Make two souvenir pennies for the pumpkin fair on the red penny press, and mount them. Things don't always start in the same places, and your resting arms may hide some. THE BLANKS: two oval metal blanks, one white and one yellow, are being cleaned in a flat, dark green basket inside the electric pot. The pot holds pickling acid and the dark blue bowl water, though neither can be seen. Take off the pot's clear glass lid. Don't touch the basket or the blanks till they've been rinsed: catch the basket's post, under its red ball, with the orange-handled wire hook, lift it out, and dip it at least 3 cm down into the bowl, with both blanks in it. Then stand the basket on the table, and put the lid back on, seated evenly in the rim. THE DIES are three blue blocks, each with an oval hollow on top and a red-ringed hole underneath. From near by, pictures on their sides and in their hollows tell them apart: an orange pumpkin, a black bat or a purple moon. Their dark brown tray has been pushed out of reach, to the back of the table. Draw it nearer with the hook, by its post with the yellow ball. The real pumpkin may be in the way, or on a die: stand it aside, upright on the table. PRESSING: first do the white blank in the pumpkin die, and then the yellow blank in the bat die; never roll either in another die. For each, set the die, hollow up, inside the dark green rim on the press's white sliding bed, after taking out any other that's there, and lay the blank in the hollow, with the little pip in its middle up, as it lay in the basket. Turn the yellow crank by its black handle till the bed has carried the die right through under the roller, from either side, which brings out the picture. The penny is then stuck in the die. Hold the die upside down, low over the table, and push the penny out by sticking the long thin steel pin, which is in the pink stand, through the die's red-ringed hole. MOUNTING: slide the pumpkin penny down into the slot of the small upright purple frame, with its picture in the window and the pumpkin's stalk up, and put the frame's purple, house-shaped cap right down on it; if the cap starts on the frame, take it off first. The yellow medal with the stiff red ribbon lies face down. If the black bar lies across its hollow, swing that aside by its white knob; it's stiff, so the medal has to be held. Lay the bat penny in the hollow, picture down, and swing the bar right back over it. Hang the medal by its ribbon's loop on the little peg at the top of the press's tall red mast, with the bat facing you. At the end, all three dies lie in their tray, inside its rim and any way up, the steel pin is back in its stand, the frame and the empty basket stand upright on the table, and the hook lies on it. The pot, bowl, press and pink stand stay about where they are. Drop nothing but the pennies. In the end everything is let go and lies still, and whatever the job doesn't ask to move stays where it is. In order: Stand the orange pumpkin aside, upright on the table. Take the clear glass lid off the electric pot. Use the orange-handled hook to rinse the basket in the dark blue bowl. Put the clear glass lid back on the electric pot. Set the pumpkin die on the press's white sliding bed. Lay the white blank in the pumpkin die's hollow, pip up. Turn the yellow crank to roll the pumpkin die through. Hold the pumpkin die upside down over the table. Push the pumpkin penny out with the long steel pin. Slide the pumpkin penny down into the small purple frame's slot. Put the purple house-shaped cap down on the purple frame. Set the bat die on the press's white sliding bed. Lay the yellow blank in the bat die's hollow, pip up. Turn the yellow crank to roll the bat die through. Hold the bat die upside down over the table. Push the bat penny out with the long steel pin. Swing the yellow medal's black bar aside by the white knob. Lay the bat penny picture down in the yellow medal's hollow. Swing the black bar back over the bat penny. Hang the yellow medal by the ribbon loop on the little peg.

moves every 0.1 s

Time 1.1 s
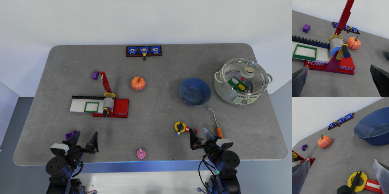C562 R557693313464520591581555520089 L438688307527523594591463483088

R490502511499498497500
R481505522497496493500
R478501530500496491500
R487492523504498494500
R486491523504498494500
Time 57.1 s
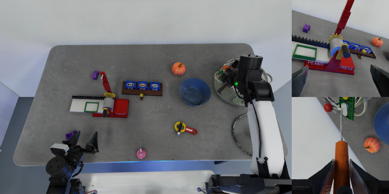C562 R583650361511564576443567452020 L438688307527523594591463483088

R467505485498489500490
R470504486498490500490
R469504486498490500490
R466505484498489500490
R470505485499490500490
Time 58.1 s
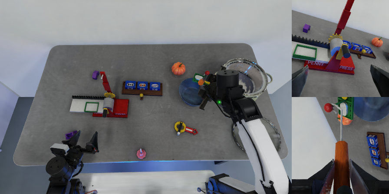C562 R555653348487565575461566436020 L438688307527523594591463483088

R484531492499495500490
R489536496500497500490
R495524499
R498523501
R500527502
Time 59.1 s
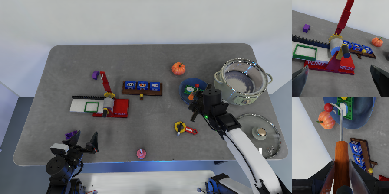C562 R552678346484565574464566434020 L438688307527523594591463483088

R500512500
R499512500
R500512500
R500510500
R500510500
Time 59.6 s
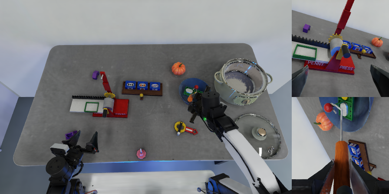C562 R552682346484564575464567435020 L438688307527523594591463483088

R499510500
R499510500
R500508500
R500505499
R500503499
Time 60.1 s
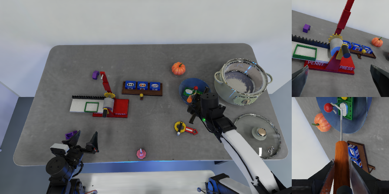C562 R551684346484564575464567435020 L438688307527523594591463483088

R500503499
R500503499
R500503499
R500502499
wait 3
R500485500
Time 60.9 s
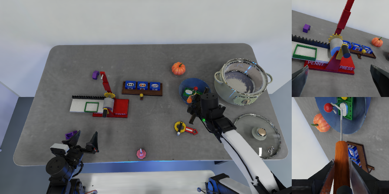C562 R552684346484565574464566434020 L438688307527523594591463483088

R500469500
R500459500
R500460498
R491471490498495499490
R482480484498491499490
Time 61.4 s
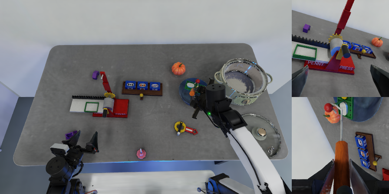C562 R549667345481564575466567434020 L438688307527523594591463483088

R473492478498487499490
R469497476499485500490
R473500479500486500490
R473502479499486499490
R471501478499485499490
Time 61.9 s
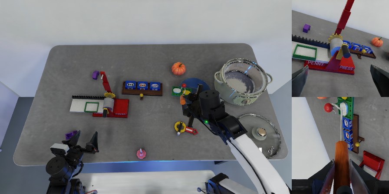C562 R536666335465565568482567428020 L438688307527523594591463483088

R472501479500486500490
R472502479500486500490
R471503478500485500490
R476502482500488500490
R483510487500491500490
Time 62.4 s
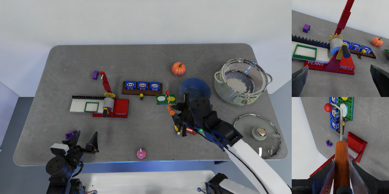C562 R524667325452565559498566425020 L438688307527523594591463483088

R488519491500494500490
R492527495500496500490
R496529499
R498527502
R498524502
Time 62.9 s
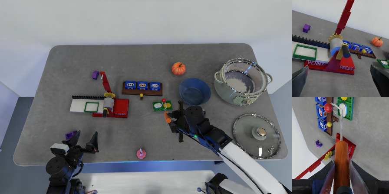C562 R522682323450566555502565424020 L438688307527523594591463483088

R498519502
R498517502
R499513502
R499511502
R499510502
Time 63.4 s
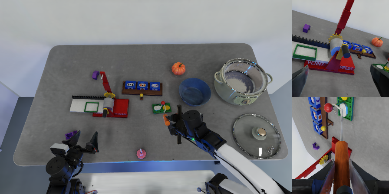C562 R522690323449566556502566425020 L438688307527523594591463483088

R498511501
R499511501
R500514500
R500510508
R500505516
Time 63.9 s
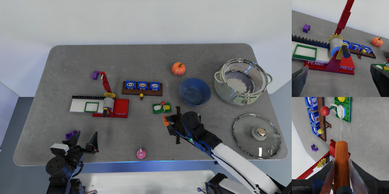C562 R522695325450565557502566425020 L438688307527523594591463483088

R499500521
R499498522
R502499516
R506499510
R512494504
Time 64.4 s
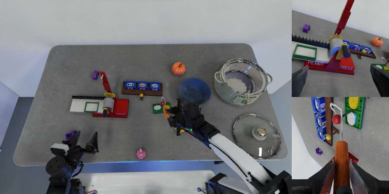C562 R524694334450564557501567426020 L438688307527523594591463483088

R516489501
R520477498
R522469496
R513480495
R504496494
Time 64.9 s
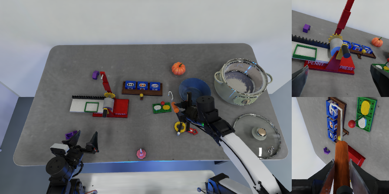C562 R532683335449563559501568427020 L438688307527523594591463483088

R500505495497499499490
R500503497
R500502498
R500502498
R499502498
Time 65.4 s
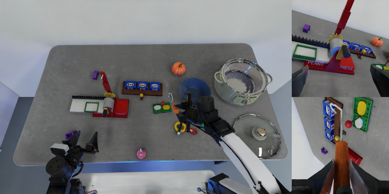C562 R532684334450565557502567426020 L438688307527523594591463483088

R499501499
hold
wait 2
R512498492500500493490
R524496485500500485490
R532495480500500479490
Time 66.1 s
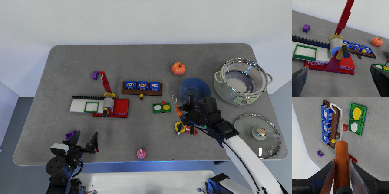C562 R536682330456569557509567426020 L438688307527523594591463483088

R533497480500500477490
R533500479499499476490
R532500479499499477490
R531504480500499477490
R529507482500499477490
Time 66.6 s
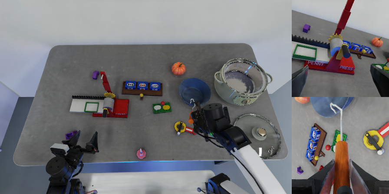C562 R550682322481579558531561427020 L438688307527523594591463483088

R528513484500500476490
R527517484499500476490
R526521485500500476490
R525524487500500477490
R523527488500500477490
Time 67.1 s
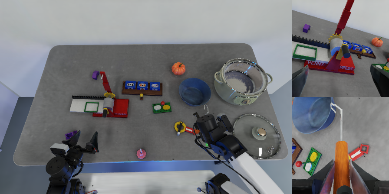C562 R561691315508581558551546428020 L438688307527523594591463483088

R522528490501500477490
R522527491502501477490
R522526491502501477490
R521526491502501477490
R521526491502501477490
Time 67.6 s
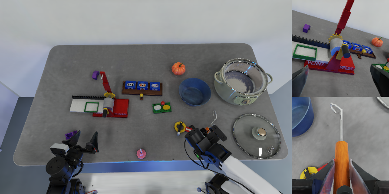C562 R570706310534573559566526429020 L438688307527523594591463483088

R522525491503501477490
R522525491503501477490
R520523492503501479490
R518520493504500481490
R513512496504500486490
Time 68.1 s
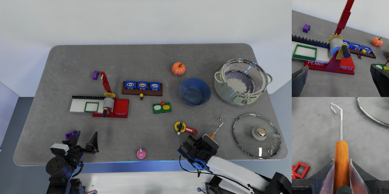C562 R578719305555559560571505430020 L438688307527523594591463483088

R510510498503501490490
R508510498503501492490
R507510497502500493490
R506506498502500494490
R505504500502500496490
